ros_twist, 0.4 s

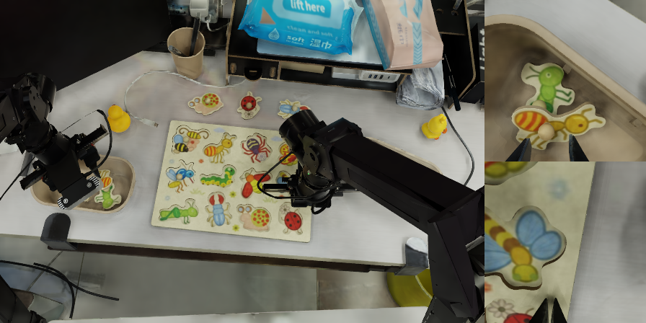R 283 -130 19, 0 1 -100, 3 -100 -1, 0. L 311 276 44, -10 -31 -95, -54 81 -21, 28. Camera -3 -2 850, 40 -1 -91, 3 -100 2

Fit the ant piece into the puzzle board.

right_twist: {linear: {x: 0.000, y: 0.000, z: 0.000}, angular: {x: 0.00, y: 0.00, z: 0.00}}
right_gripper: {position: 0.000}
left_twist: {linear: {x: -0.003, y: -0.008, z: -0.028}, angular: {x: 0.00, y: 0.01, z: 0.00}}
left_gripper: {position: 0.028}
